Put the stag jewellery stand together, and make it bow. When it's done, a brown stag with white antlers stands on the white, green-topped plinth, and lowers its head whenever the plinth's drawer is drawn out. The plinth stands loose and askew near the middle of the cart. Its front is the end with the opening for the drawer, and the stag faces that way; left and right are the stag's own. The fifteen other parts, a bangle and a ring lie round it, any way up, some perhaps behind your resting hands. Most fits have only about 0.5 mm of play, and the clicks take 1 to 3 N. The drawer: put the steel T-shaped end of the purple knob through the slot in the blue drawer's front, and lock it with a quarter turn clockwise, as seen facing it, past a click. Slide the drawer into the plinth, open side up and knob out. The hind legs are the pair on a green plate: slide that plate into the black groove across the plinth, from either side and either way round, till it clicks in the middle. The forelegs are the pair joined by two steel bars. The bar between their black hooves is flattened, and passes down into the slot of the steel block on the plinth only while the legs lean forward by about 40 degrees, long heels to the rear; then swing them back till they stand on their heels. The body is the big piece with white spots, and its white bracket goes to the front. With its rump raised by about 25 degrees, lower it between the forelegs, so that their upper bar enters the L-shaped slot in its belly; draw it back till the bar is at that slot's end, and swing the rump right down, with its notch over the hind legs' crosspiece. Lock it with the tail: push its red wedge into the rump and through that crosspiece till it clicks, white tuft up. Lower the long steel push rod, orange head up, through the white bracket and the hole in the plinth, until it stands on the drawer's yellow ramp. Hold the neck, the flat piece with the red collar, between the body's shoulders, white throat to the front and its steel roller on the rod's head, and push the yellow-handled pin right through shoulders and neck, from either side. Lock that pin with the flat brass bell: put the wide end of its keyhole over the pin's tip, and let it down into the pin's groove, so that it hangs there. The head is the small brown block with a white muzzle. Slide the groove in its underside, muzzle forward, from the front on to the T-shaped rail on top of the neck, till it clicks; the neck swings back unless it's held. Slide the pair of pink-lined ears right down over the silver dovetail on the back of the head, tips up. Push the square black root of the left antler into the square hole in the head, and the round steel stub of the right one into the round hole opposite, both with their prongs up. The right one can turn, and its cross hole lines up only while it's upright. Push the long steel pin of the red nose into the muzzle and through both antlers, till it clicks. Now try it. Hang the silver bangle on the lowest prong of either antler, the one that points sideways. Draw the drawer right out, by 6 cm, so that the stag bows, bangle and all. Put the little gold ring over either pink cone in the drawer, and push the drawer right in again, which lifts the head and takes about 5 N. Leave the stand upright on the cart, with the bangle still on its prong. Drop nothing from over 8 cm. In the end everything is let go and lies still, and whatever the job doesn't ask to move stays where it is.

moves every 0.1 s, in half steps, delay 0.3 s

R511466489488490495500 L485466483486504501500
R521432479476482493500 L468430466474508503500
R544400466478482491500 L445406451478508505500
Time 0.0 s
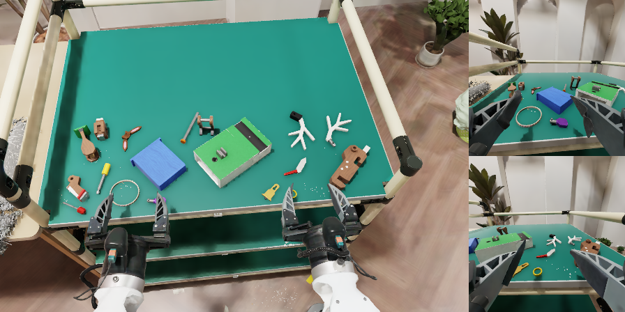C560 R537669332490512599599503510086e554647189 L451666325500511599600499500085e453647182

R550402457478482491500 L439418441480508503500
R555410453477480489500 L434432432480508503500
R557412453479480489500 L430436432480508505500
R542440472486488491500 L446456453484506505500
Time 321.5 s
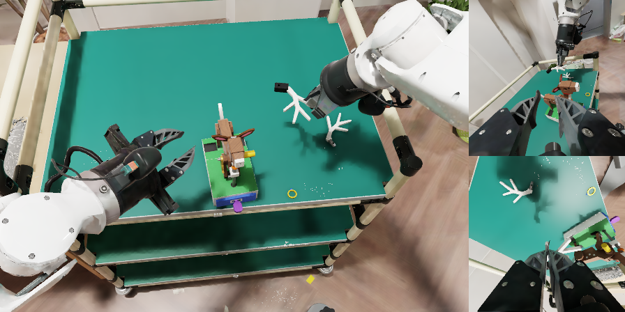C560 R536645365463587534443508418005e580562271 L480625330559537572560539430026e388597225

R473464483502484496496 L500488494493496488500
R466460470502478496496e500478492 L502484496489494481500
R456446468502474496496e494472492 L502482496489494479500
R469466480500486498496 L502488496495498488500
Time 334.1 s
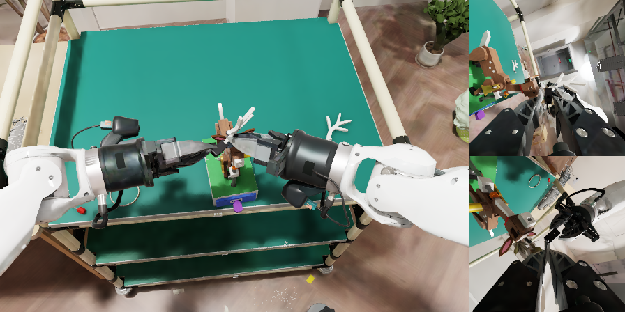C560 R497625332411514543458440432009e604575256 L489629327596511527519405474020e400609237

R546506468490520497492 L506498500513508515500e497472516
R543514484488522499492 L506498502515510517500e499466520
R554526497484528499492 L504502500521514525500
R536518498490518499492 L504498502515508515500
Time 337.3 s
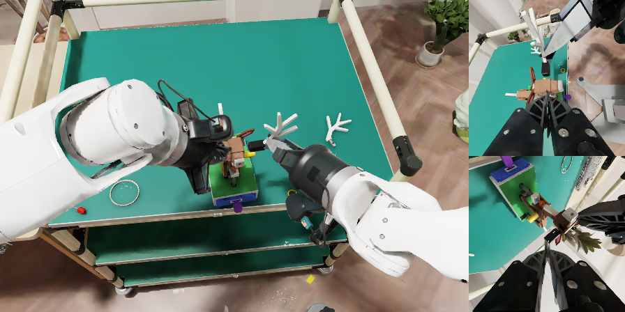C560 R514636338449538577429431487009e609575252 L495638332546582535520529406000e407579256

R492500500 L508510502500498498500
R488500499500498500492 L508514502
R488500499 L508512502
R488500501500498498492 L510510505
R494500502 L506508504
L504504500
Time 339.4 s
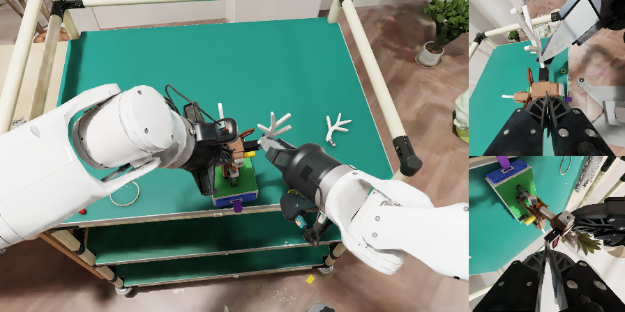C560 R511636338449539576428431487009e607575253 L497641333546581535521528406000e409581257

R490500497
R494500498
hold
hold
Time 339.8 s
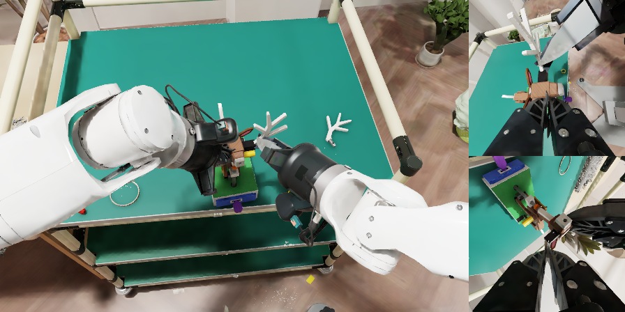C560 R510636338449539576428432487009e606575255 L497641333546581535521528406000e409581257

R492500498498498498492
R486500497498496498492
R488498497
R492500500
R490500499
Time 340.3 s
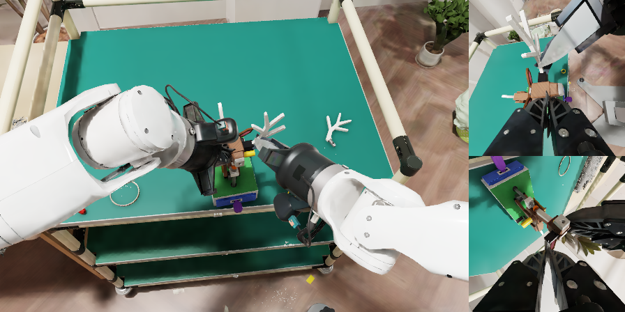C560 R508636338448540576428432487009e605575255 L497641333546581535521528406000e409581257

R490500499
R492500498
R494500498
R496500498
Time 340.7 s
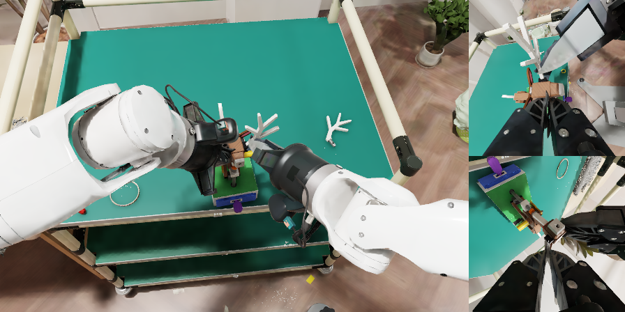C560 R506636338448540575428432486009e604574256 L497641333546581535521528406000e409581257

R496500498
R496500498
R496500498
R496500498
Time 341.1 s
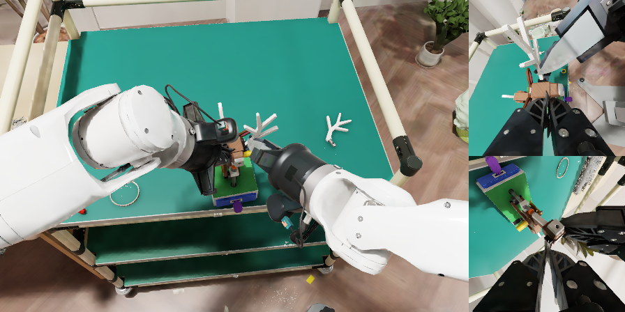C560 R506636338448540575428432487009e604574257 L497641333546581535521528406000e409581257

R496500498
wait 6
R498500500
R500500500
R500500500500498500514
R500500500500500500513
R502500500500500500510
R504500502
R506502502
R506502504
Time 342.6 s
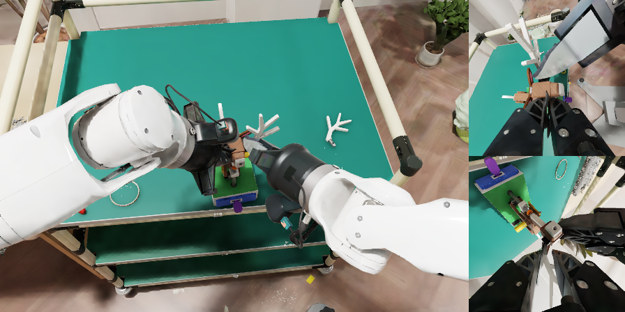C560 R505636337447540575428432486021e604574257 L497641333546581535521528406000e409581257

R517490487498500496505 L490488495
R526480471496498492505 L485474489
R529478478495490482500 L486476497
R533484490491486473500 L494488502
R546490508492488470500 L496498502
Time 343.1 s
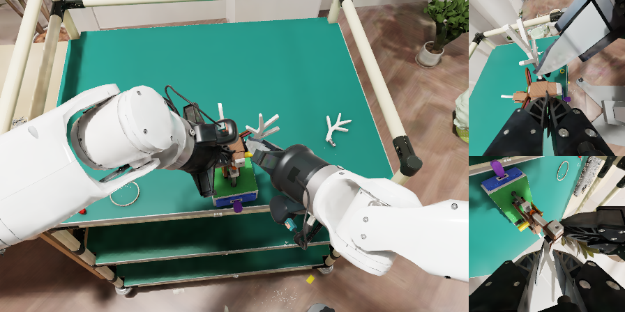C560 R507635336448542574427433487024e605573255 L496640332546582534520528406000e409581257

R553500521492488470500 L496498502
R560514531492488472508 L496498502
R564522538491490473508 L496498502
R545516528493494482505
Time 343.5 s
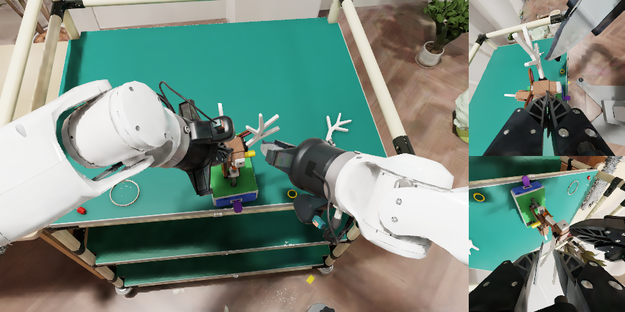C560 R514634333450557565417447483025e609568250 L495638332546581535520528406000e407580256

R541518528495494484500
R546530533493490480500e489504515 Le500488500
R550530535493494480500e487506517 Le500486500
R544532534493494482509
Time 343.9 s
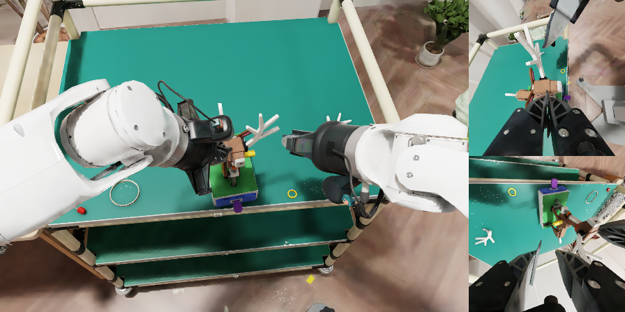C560 R525638339456569558410461479033e608565251 L495638332546581535521528406000e407579256

R546536537493490480509
R550538537493492480505
R550542537491494479500
R548544539491492477500
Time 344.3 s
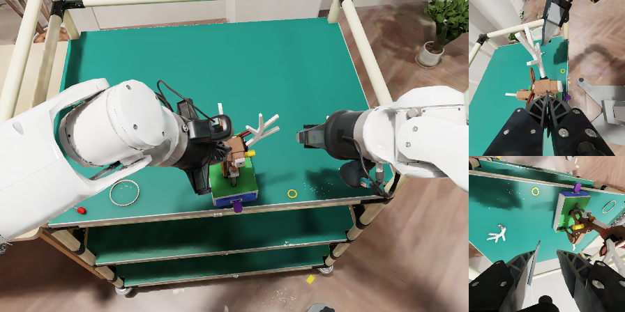C560 R534645345463578551407473474039e605565255 L495638332546581535521528406000e407578256

R548544539493492480500
R546546537493492480500
R548550537491492475500
R538544532491492479500
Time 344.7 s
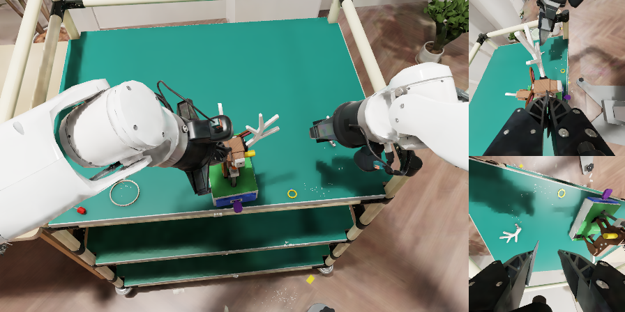C560 R543653352472585545406485469042e598566261 L495638332546581535521528406000e407578256

R533540528493494480500
R531538524493494480500
R523534519493494484500
R521526517495496488500
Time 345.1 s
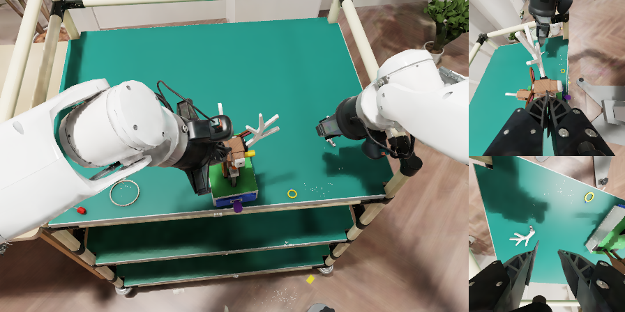C560 R551662359483591538407498463042e589568268 L495638332546581535521528406000e407578256

R515524513495496488500 Le502488500
R511520511497496488500 Le502488500
R508518508497496490500
R508516506497496490500
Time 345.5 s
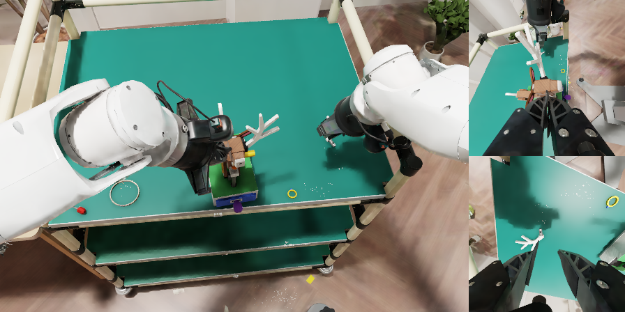C560 R555668363491594533409506459042e580572273 L495638332546581535521528406000e407578256

R508514506497496490500
R506514504496496492500
R506514506496498492500
R506510502e476500507
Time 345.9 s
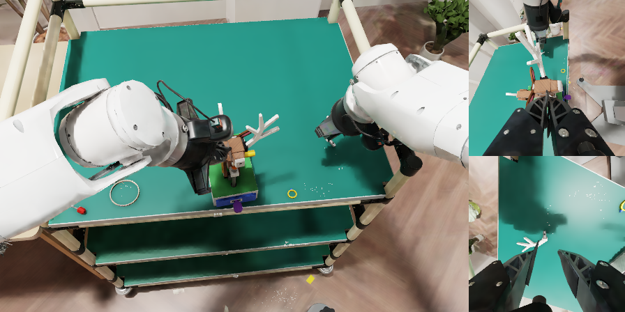C560 R556671364497595531411511456042e574575275 L495638332546581535521529406000e407576256

R504504502e486494503
R508496504
R502496504
hold
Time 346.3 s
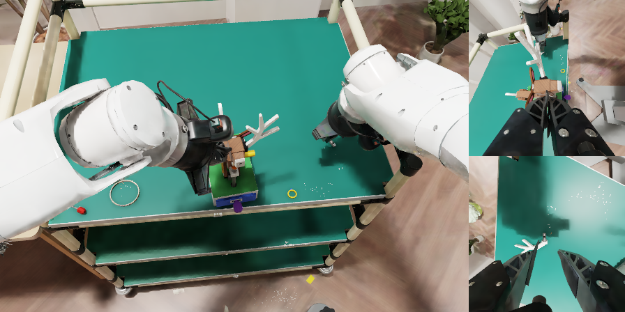C560 R556674365500596528412513455042e570577277 L495638332546581535521528406000e407576256

hold
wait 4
R504520498502498500480
R506534498502498500480
R508538492498500500489
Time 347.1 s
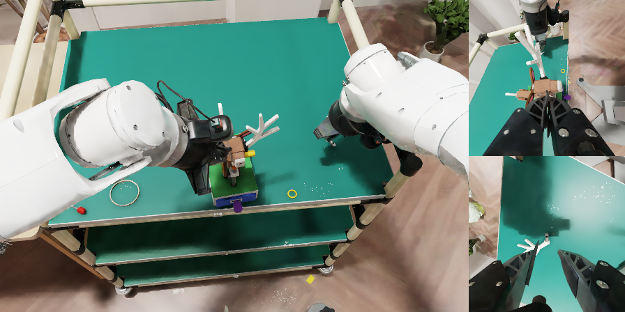C560 R557673365501596529412514455042e569576277 L495638332546581535521528406000e407576256

R506532496
R504526500
R506524498
R504520500
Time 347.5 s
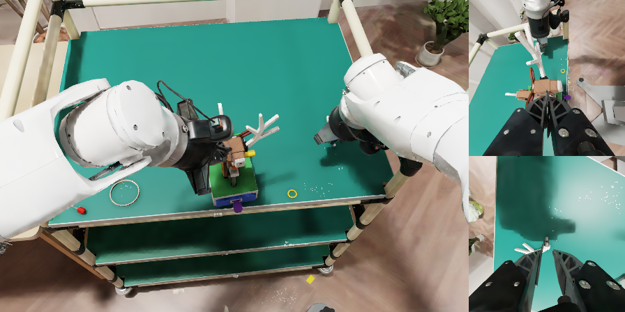C560 R558678365500595530412515454023e569579277 L495638332546581535521528406000e407576256

R502514498
R500512500
R502514502
R502518502
